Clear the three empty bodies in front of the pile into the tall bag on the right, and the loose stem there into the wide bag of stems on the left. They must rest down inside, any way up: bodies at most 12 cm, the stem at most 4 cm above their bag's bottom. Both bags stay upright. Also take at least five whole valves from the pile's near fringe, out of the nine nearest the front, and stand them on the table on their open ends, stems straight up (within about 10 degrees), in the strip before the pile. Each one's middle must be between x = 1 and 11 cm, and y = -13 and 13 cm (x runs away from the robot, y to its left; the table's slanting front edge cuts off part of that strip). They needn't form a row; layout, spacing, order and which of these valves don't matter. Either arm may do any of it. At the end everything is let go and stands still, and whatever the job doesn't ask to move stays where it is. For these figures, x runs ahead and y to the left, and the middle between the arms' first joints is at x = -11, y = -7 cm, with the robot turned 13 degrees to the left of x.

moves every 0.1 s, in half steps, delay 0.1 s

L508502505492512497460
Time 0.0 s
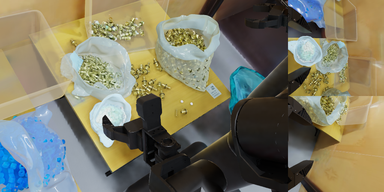C559 R652677456432556547556499583094e689637341 L527680335462559571589502546095e591611223

L513504507487524493460
L511498513484530494460e405512483
L511500513482532496460e395516488
L513500515480534496470
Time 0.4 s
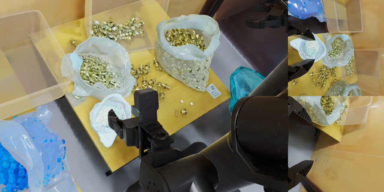C559 R652677456432556547556499583094e689637341 L531682335478569569596501529052e579613221

L512502517480532496481
L510500519482532500492
L514500519482532500500
L516502518482534500500
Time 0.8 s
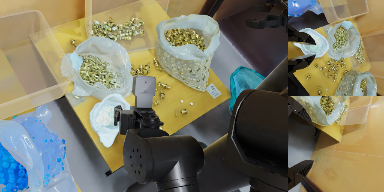C559 R652677456432556547556499583094e689637341 L534684337496580560600501506029e559617224

L514504517482534502500
L515506515482532502500
L515508515482532502500
L515510515481534506500
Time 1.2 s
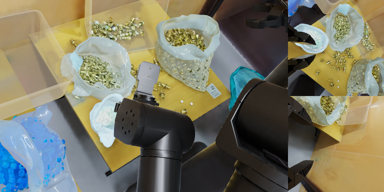C559 R652677456432556547556499583094e689637341 L538685339509588548598500482029e539619234

L515510515481534508500
L515510515481534508500
L513510515481534508500
L513512515481534510500
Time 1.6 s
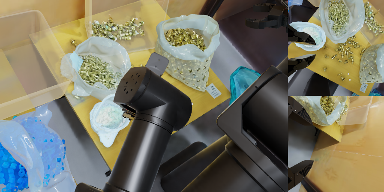C559 R652677456432556547556499583094e689637341 L542688341515594531591500458029e522619249

L511512515483532512500
L505506511491520509500
L503506510493516507500
L505508507489520507500
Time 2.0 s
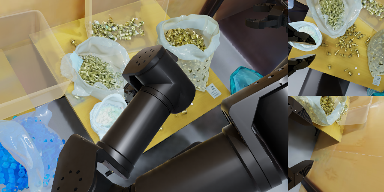C559 R652677456432556547556499583094e689637341 L544690343513597518582500442029e512616264

L507508509489520509500e472482566
L501504508495512508500
L503504510495514506500
L505508507493516507500
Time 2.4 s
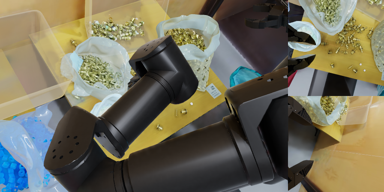C559 R652677456432556547556499583094e689637341 L546692344510599511574499433029e508614274

L507508511493518509500
L503504506495512506500
L497498506
Le495490512
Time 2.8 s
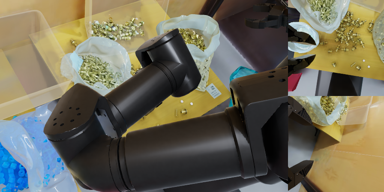C559 R652677456432556547556499583094e689637341 L547693345507600506567500426029e505611282

Le495492510
L493498505
hold
hold
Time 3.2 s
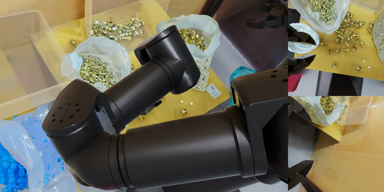C559 R652677456432556547556499583094e689637341 L546693345507600506567500426029e505610283

hold
hold
hold
hold
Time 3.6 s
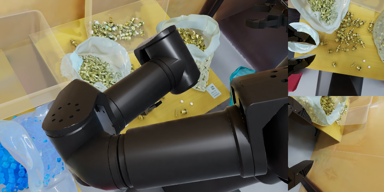C559 R652677456432556547556499583094e689637341 L547693345507600506567500426029e505610283

hold
hold
L510514505500498500500
L519528510500496500500
L527538509
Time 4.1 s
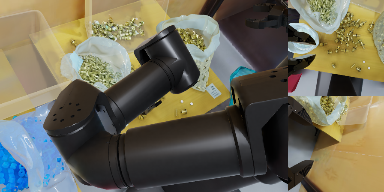C559 R652677456432556547556499583094e689637341 L547695346507600506568500427029e506611284

L525540508498496500500e520526520
L523544506
L523542508498496500500
L514528501
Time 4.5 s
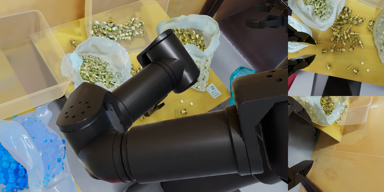C559 R652677456432556547556499583094e689637341 L552703348506600506570500428029e510616287

L514524501
L510526505
L514526501
L510518499
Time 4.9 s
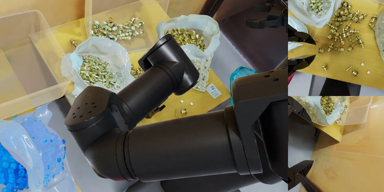C559 R652677456432556547556499583094e689637341 L554708349506600506571500429029e513619289

L508516501500498500500
L510514501e499498510
L510514501e497494512
L501512506
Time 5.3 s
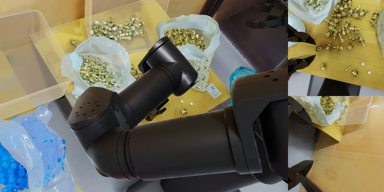C559 R652677456432556547556499583094e689637341 L555712349506600506571499430029e514620290

L506514505
L506512503
L504506502
L504502500
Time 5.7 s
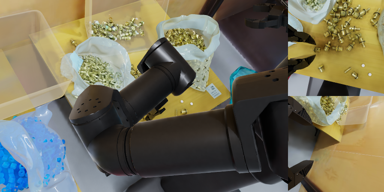C559 R652677456432556547556499583094e689637341 L556714350506600506571500430029e514620291

L504500500
L504500500
hold
hold
hold
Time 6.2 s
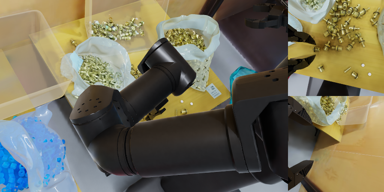C559 R652677456432556547556499583094e689637341 L556714350506600506571500430029e514620291

hold
L500512500
L500524502
L502528498
L502524496
L500522498
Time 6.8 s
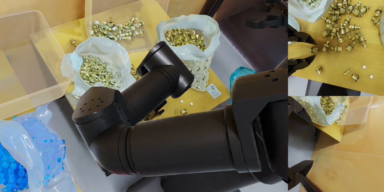C559 R652677456432556547556499583094e689637341 L556718350506600506571500430029e515621291

L500520498
L500514498e495494508
L500510498e493492509
L496502504500500500479
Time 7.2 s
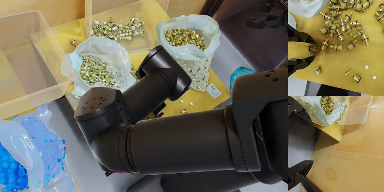C559 R652677456432556547556499583094e689637341 L557722349506600506571499430029e515621292

L498500502500500500479
L500500502500500500486
L500500502500500500491
L500482502500500500491
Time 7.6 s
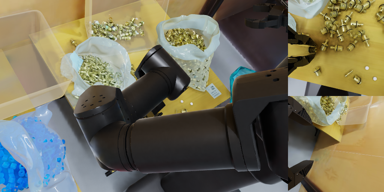C559 R652677456432556547556499583094e689637341 L556722350506600506571499430019e515621293

L498462500500500500491
L498452504e480478502
L495454506e481478506
L493472507
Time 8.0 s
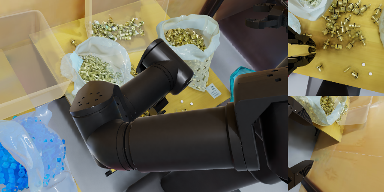C559 R652677456432556547556499583094e689637341 L557715349507600505571499430019e513619293

L496490504
hold
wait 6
L506488517502496498490
L513478531504494496490
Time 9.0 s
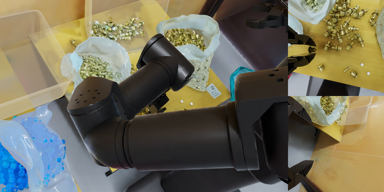C559 R652677456432556547556499583094e689637341 L556712350506600506572500430019e513618294

L528460559507488493490
L535448576509482493490
L537442590511480491490
L540442586509480491490e520496558
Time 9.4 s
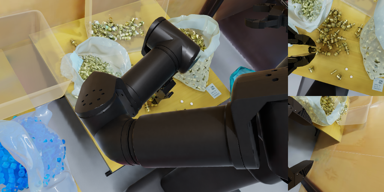C559 R652677456432556547556499583094e689637341 L561703363509599512578500437019e517621299

L531440593511480493490
L527436599513478493490
L529440589511478493490
L530444587511480495490
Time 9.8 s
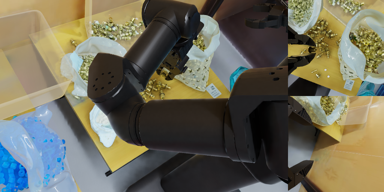C559 R652677456432556547556499583094e689637341 L569691381512597521586500449019e522621310

L525454573509484495490
L521466556507488495490e508480537
L517474548506488497490e497474534
L513476548506490501490
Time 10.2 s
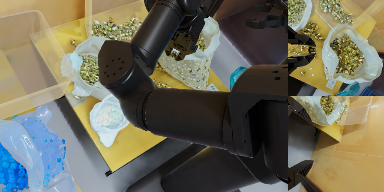C559 R652677456432556547556499583094e689637341 L574682395513595528591499459019e527619319

L517478548504490498490
L521478550506488497490
L519480552506488497490e501474530
L521484550506488497490e497466532
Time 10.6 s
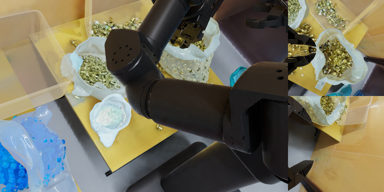C559 R652677456432556547556499583094e689637341 L578677405512594533594499467019e530616325

L515492554508490501490
L519500550506490499490
L519512548506490499490
L518524546506490499490e520488524
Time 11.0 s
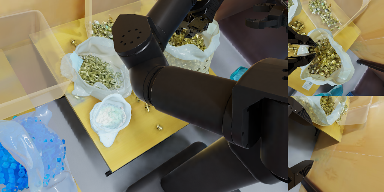C559 R652677456432556547556499583094e689637341 L582676415511591539597500474019e532612330

L515538532502494498490e514490519
L506548523
L501532512
L501528506
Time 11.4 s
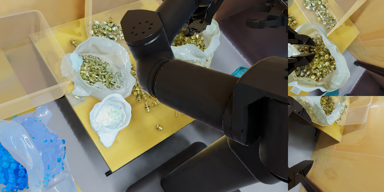C559 R652677456432556547556499583094e689637341 L584683422510591541597499477019e535611333

L501532510
L503534506
L504524502
L504520500
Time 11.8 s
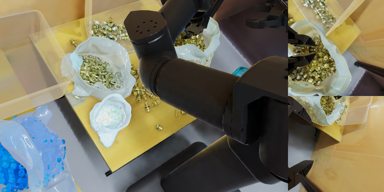C559 R652677456432556547556499583094e689637341 L584688423510591541597499477019e537612334

L504518502
L504520502e501494506
L504518502e499492506
L500516504
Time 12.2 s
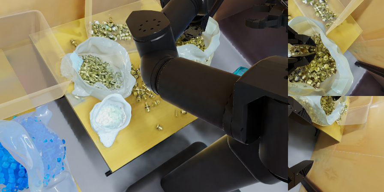C559 R652677456432556547556499583094e689637341 L585692424510591541597499478019e538612335

L502514504
L502510502
L502506500
L502504500
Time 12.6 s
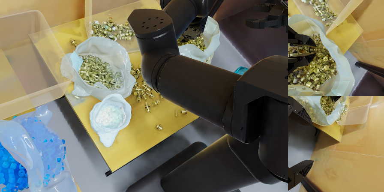C559 R652677456432556547556499583094e689637341 L584694424510591541597499478019e538611335

L504502500
hold
hold
hold
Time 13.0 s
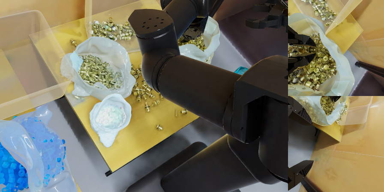C559 R652677456432556547556499583094e689637341 L585694424510591541597499477019e538611336

hold
L500500500500498500514
L500500500500498500512
L502500500500500500509
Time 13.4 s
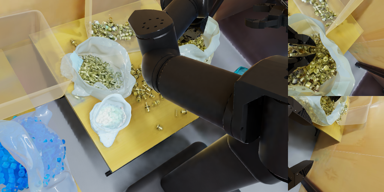C559 R652677456432556547556499583094e689637341 L584694424509591541598500478023e538611335

hold
L498478496
L497458492
L496426483500502500500
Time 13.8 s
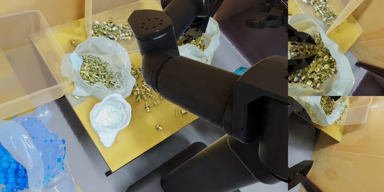C559 R652677456432556547556499583094e689637341 L585692423510591541598499478029e537611335

L494404475500504500500
L499422466500514502500
L506454456496522502500
L509486449494526503500e472474499
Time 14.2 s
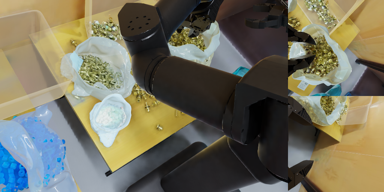C559 R652677456432556547556499583094e689637341 L585677416512592538596499472029e531608333

L509500449493528505500e474472499
L507508444493530507500
L509508447493530505500
L507512448493528505500
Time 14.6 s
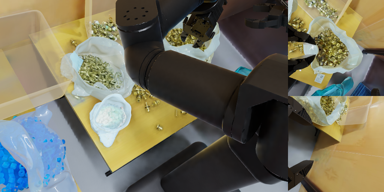C559 R652677456432556547556499583094e689637341 L588677405517594530588499453029e527604333

L507514448493528507500
L507518448493528507500e487472509
L509520451495528508500e487468509
L502524454497526510500
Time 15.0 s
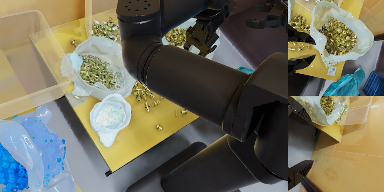C559 R652677456432556547556499583094e689637341 L591681394520596521577498436029e525601334

L507528452495524508500
L506534454495524508500
L506536456495524508500
L508538457495522506500e503490508
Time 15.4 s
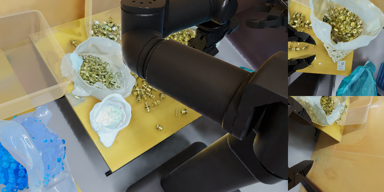C559 R652677456432556547556499583094e689637341 L593687385518597514564499423029e525599335

L508540461497520506500e505492509
L503540464497520508500
L506542462497520506500
L507542465497520506500
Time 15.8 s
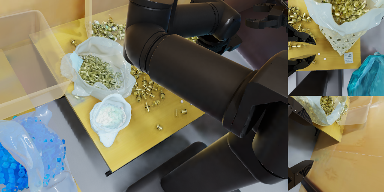C559 R652677456432556547556499583094e689637341 L594695377516598509552500415029e527599336

L508542461497520506500
L510542463497520506500
L508542461497520506500
L507526475498512504500e511524493
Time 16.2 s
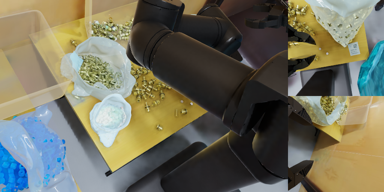C559 R652677456432556547556499583094e689637341 L596704370513599506540500408029e529600337

L502522478498510504500e507526489
L508524477498510502500
L505526474498510504500
L504518482500508502500
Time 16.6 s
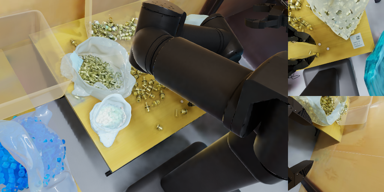C559 R652677456432556547556499583094e689637341 L597709365511599503532500405029e532604337

L503514488500506502500
L503514488500506502500e505518490
L503512488500506502500e505520488
L504512484498504502500
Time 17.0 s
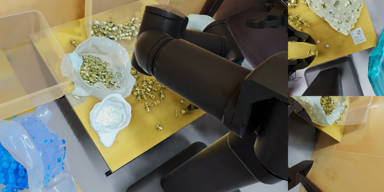C559 R652677456432556547556499583094e689637341 L598712363510600503528500404029e533606336

L503510488500504502500
L501512488500506502500
L499508492
L500504498e499510492
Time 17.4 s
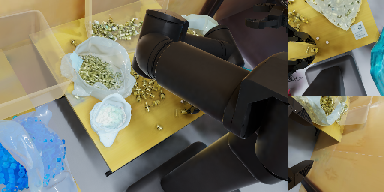C559 R652677456432556547556499583094e689637341 L598714361509600502525500403029e534608336

Le499510492
L500500496
hold
hold
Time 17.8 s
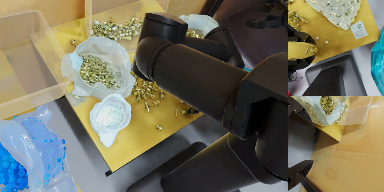C559 R652677456432556547556499583094e689637341 L598714361509600502524500403029e534609335

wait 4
L500512500500496500500
L500524498500494500500
L500526498
L500524498
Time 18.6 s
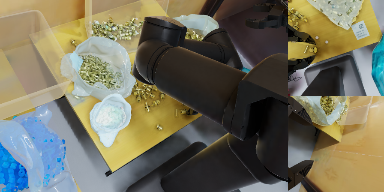C559 R652677456432556547556499583094e689637341 L598717361508600502526500404029e535611334

L502522498e505520486
L502522496e506524484
L503516494
L500508498
